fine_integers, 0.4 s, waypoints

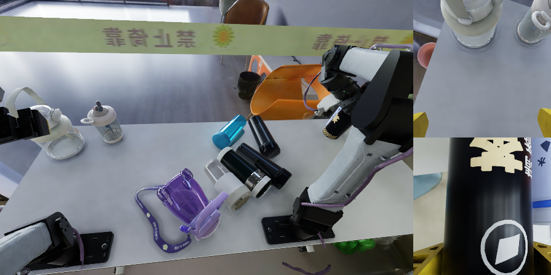R 313 -585 200, -15 -84 -52, 98 -18 1, 64. L 184 378 236, 46 17 -87, 35 -94 0, 93. Camera -95 -5 542, 64 -10 -76, -10 -99 5
31285,-58459,20040,17660,14642,-9872,6357,18449,37789,23629,-29117,-5220,-7592,9334

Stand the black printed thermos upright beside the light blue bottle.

31086,-58251,15940,17779,15049,-9770,2211,18436,37790,23623,-29113,-5199,-7593,9362
